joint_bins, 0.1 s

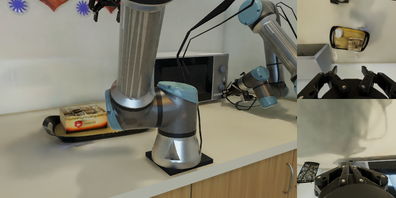R joints 100 -47 149 -249 -105 9, 458 -254 42, 84 -11 -53, 13 99 0, 4. L joints 73 -126 112 -104 -81 -16, 377 470 431, 49 2 -87, -4 100 0, 87. Camera -603 833 372, 85 -47 -23, -49 -87 0

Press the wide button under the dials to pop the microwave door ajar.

127 128 128 128 129 127 0 128 128 128 128 128 128 254
